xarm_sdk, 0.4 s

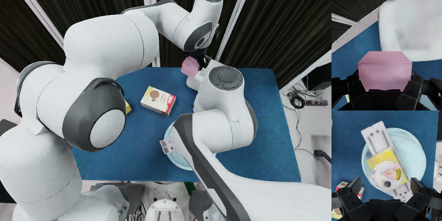R 320 -93 212, 0 0 -100, -100 -2 0, 85. L 610 -59 183, 2 2 -100, -48 -88 -3, 64. Camera 110 8 858, 36 4 -93, 10 -99 -1
right.set_servo_cartesian([320.3, -92.8, 212.3, 180.0, -0.1, -88.8])
right.set_gripper_position(849)
left.set_servo_cartesian([609.8, -58.9, 182.6, -178.5, -0.4, -28.6])
left.set_gripper_position(640)

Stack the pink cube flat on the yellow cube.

left.set_servo_cartesian([522.3, 77.7, 176.7, -179.9, 0.1, -34.1])
left.set_gripper_position(240)
